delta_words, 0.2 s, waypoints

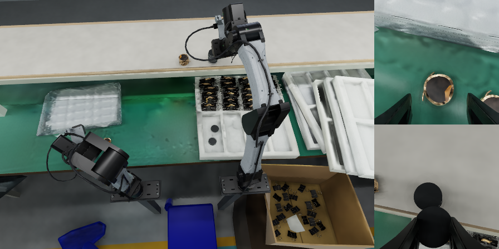R 126 578 649, -17 78 60, 96 0 27, 34. L -459 873 386, -28 72 63, 91 -1 41, 60. Camera 918, 0 88 48, 100 0 0

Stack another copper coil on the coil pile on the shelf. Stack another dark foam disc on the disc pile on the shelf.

R left 5 up 10 near 3 tipaway 2 close 4 L right 0 close 1
